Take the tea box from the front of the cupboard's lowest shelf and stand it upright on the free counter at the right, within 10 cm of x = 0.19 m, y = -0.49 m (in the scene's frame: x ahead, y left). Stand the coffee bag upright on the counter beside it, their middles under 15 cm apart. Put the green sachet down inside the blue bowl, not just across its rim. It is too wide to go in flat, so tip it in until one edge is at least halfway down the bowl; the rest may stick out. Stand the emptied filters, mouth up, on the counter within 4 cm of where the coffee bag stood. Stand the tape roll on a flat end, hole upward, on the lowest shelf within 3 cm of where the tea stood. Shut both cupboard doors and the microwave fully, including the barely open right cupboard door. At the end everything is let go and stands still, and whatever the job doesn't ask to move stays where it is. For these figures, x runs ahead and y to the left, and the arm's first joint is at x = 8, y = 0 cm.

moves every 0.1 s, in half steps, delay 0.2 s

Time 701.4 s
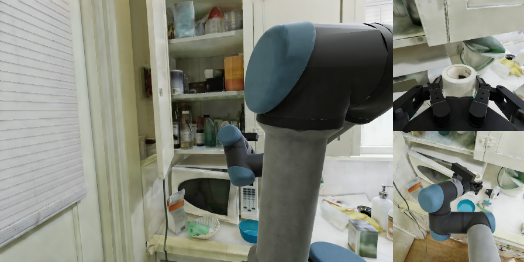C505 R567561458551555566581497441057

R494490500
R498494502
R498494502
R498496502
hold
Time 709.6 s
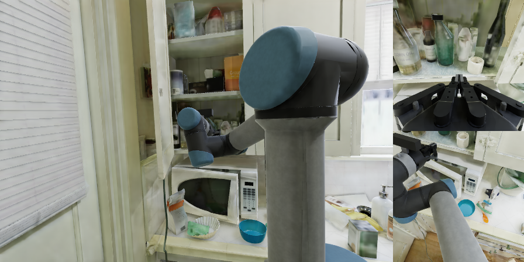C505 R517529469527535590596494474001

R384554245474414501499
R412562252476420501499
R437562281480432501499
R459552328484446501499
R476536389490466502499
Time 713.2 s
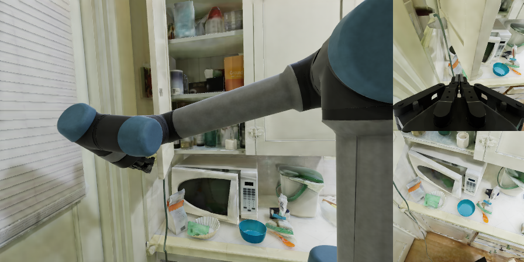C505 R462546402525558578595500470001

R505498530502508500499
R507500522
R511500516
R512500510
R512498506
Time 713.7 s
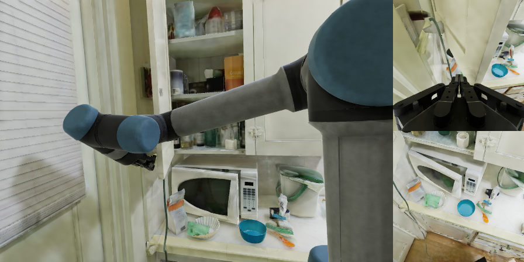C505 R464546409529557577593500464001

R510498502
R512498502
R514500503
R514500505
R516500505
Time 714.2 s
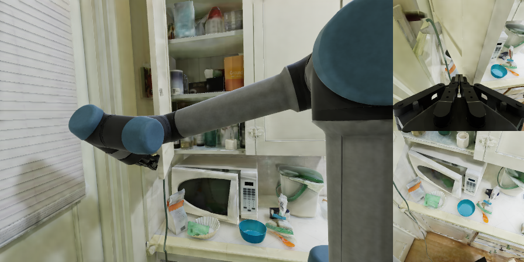C505 R466546410530557577593500464001

R520498505
R524498503
R526498503
R528500505
R532500507
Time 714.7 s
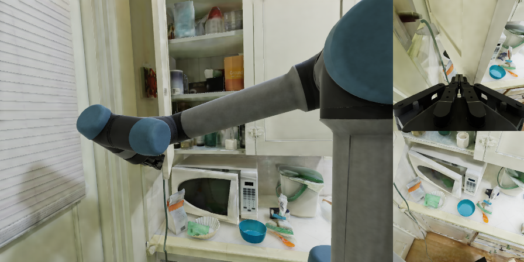C505 R469546410530557577593500464001

R534500509
R526500507
R526500507
R528500507
R534498507
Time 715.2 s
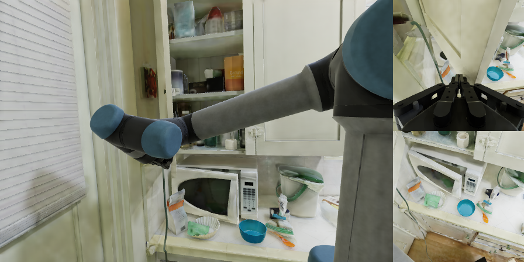C505 R476546411530557577593500464001

R532500507
R534500509
R534500511
R534498511
R532500511
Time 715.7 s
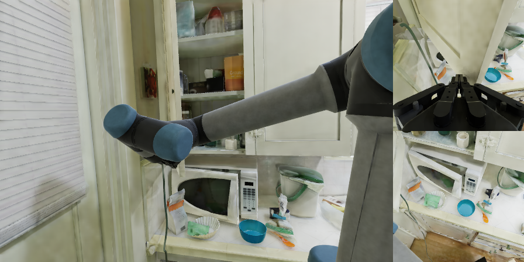C505 R483546413530557577593500464001

R532500511
R532500511
R532500511
R532500513
R532500513
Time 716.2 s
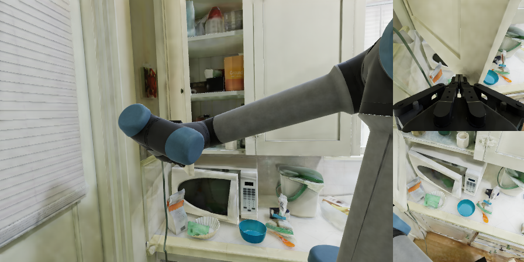C505 R490545415530557577593500464001

R531500515
R531500515
R531500515
R532500513
R529500515
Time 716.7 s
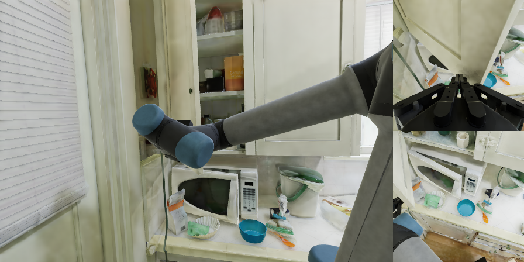C505 R497546418530557577593500464001

R529500517
R529500517
R529500517
R529500517
R529500517
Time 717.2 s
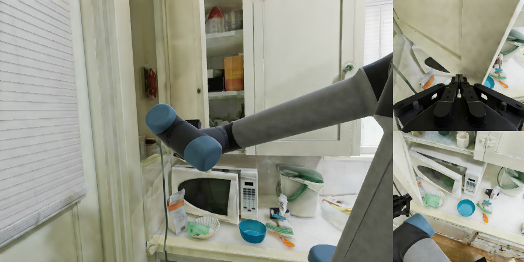C505 R504546422530557577593500464001

R529500517
R527500519
R527500519
R527500519
R529500519
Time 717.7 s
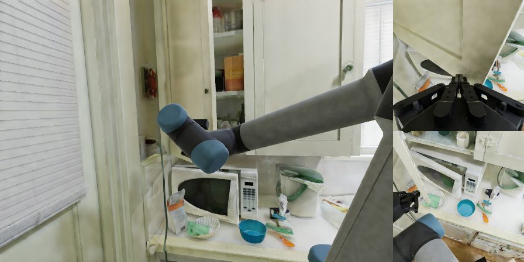C505 R510545426530557577593500464001

R527500521
R527500521
R525500521
R527500521
R525500521
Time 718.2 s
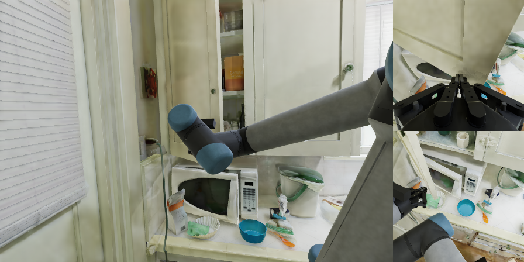C505 R516545430530557577593500464001

R525500523
R525500523
R525500523
R525502523
R523502525
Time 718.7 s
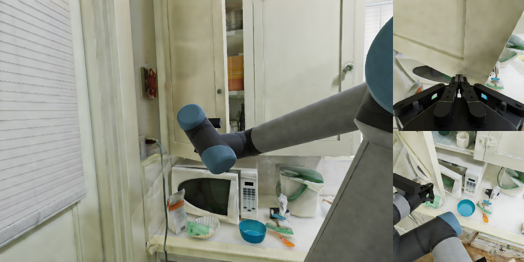C505 R522545435530557577593500464001

R523502525
R523500525
R523502525
R523502527
R521504527
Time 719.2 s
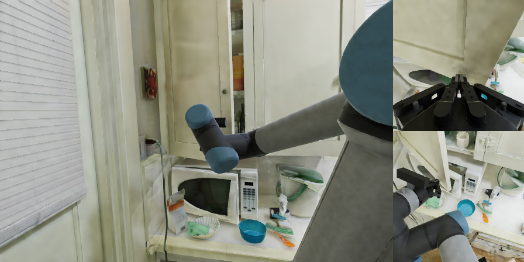C505 R527545441529557577593500464001

R521502527
R521502527
R521502529
R519502529
R519500529
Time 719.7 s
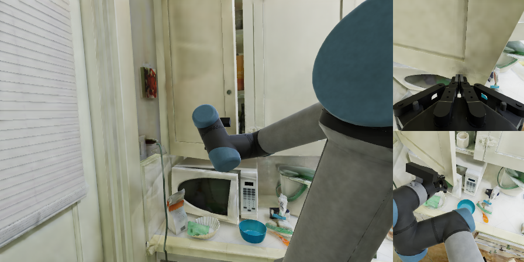C505 R532545446529557577593500464001

R517498531
R517498533
R517498533
R517498531
R517496531
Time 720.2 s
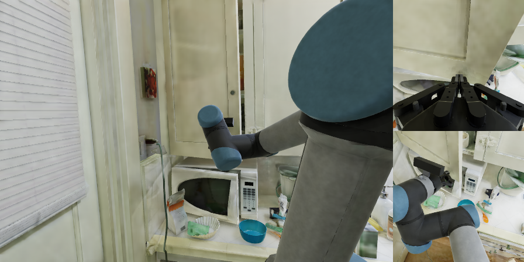C505 R535546452530557576593500464001

R515496533
R515496535
R515498535
R515498533
R515496533
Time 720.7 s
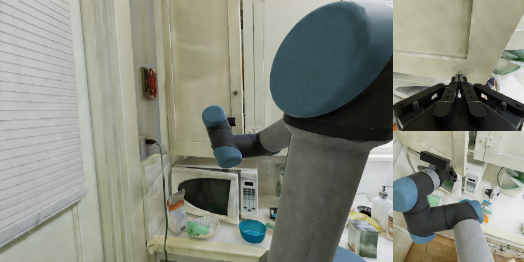C505 R539546458530557576593500464001

R513496535
R513496535
R513498535
R513496535
R513498535
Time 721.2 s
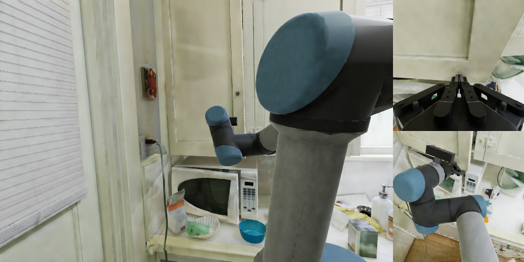C505 R542546466530557576593500464001

R511496534
R507498524
R505496522
R505498522
R507498526
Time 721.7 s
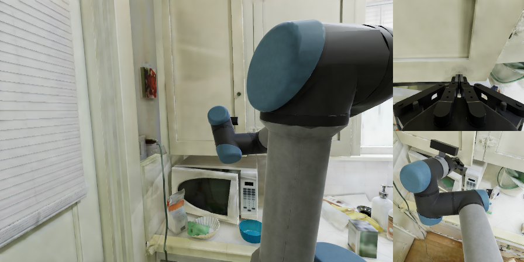C505 R544546472530557576593500464001

R507498524
R505496522
R505496520
R503498516
R505498516
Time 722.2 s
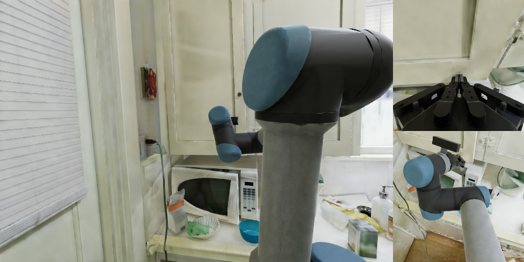C505 R545546476530557576593500464001

R503498516
R503498516
R503498514
R504496512
R504496512
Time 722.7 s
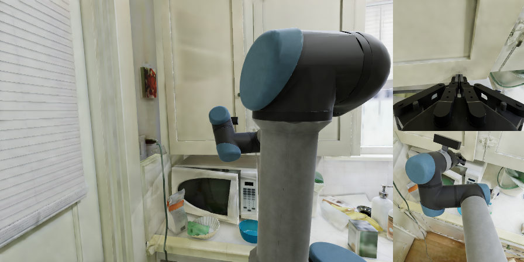C505 R546546479530557576593500464001

R504498512
R504498512
R502498510
R502498510
R502498510
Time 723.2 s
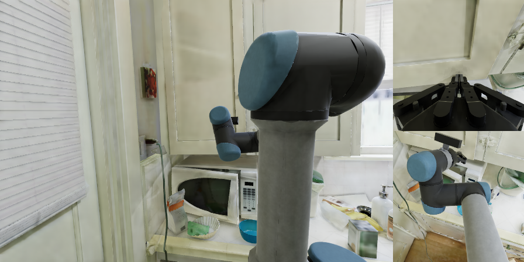C505 R546546481530557576593500464001

R504498510
R502498508
R504498508
R502498510
R502498510
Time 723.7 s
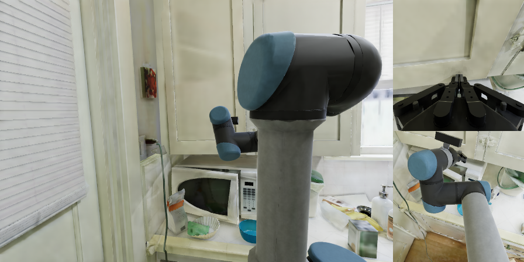C505 R546546482530557576593500464001

R502498510
R502498508
R502498508
R502498506
R502498504
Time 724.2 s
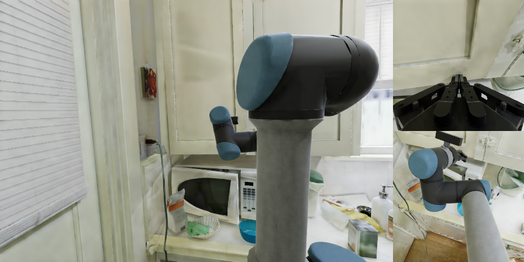C505 R546546483530557576593500464001

R502498504
R502498504
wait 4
R475536479
R427612427498500502499
R393672370
R409652368500500500499
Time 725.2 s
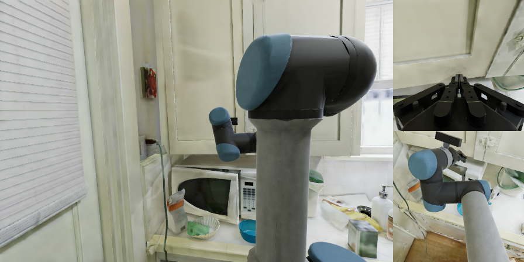C505 R544550481530557577593500464001

R455580422
R489522478
hold
R498502498
hold
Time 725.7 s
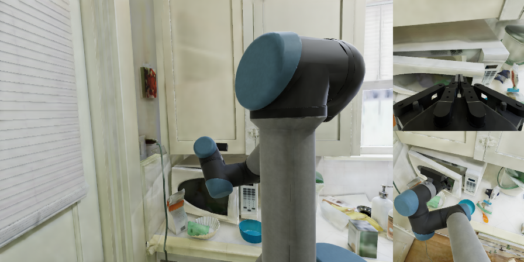C505 R531571463529557577593500464001

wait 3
R502514502
R504524504
R506532508
R504528508
R507526514
R509522518
R511516518
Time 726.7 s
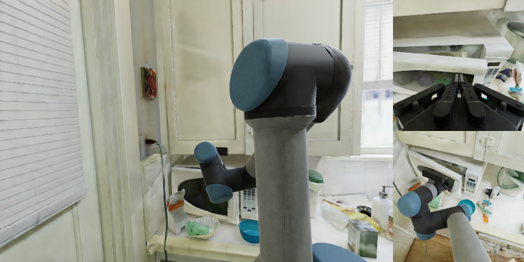C505 R531577465529557577593500464001

R509508514
R508500512
R506498512
R506496512
R506498512
